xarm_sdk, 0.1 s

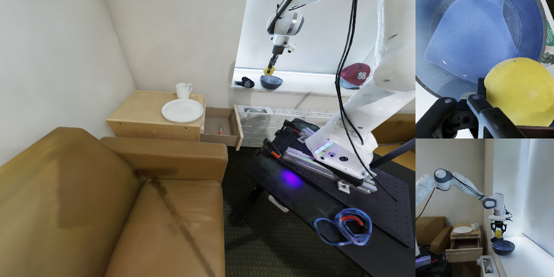R 533 -427 371, 2 -1 -100, -24 97 -2, 61. Camera 95 635 674, 49 -50 -72, -67 -74 6
arm.set_servo_cartesian([533.1, -427.1, 371.1, -179.1, 0.8, -165.9])
arm.set_gripper_position(576)

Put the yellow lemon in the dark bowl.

arm.set_servo_cartesian([526.1, -456.0, 382.3, -180.2, 0.0, -167.4])
arm.set_gripper_position(198)
